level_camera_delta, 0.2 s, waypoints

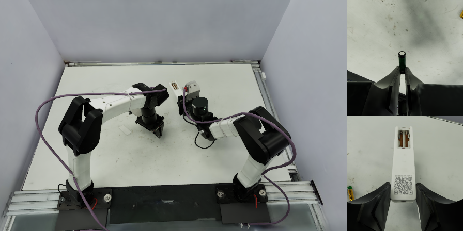R 50 761 585, -39 24 89, 92 -1 40, 36. L -64 801 433, 2 100 -3, 58 2 82, 9. Camera 867, 0 83 55, 100 -1 0

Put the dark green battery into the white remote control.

R469530482499491499464 L474478523495508491491
